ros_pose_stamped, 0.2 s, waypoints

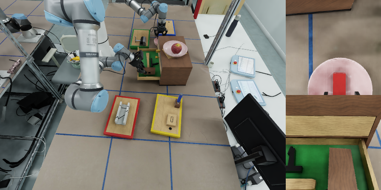R 402 -251 106, 66 5 -75, 8 -100 0, 43. L 532 252 88, 0 0 -100, -100 2 0, 46. Camera 415 -1131 1006, -2 57 -82, 100 5 1
right_pose: {position: {x: 0.4017, y: -0.2505, z: 0.1064}, orientation: {x: -0.935, y: -0.036, z: -0.353, w: 0.011}}
right_gripper: {position: 0.0430}
left_pose: {position: {x: 0.5322, y: 0.2520, z: 0.0880}, orientation: {x: 0.701, y: -0.713, z: 0.001, w: 0.002}}
left_gripper: {position: 0.0459}

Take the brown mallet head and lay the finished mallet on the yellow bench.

right_pose: {position: {x: 0.4038, y: -0.2507, z: 0.1270}, orientation: {x: -0.934, y: -0.034, z: -0.356, w: 0.012}}
right_gripper: {position: 0.0022}
left_pose: {position: {x: 0.5323, y: 0.2520, z: 0.0877}, orientation: {x: 0.701, y: -0.713, z: 0.001, w: 0.002}}
